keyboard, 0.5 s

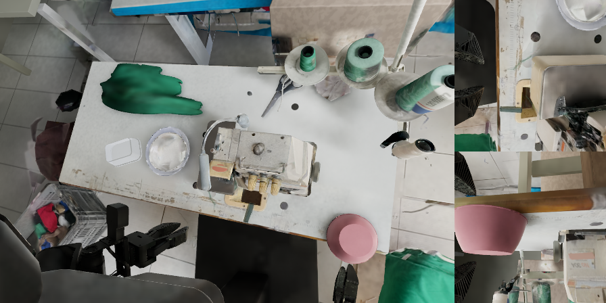R 122 821 -144, 27 27 93, 7 -96 26, 87. L -327 715 -56, 39 87 30, 92 -34 -21, 31. Camera 858, -26 94 21, 97 26 0

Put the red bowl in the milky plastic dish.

R> d8 f10 w19
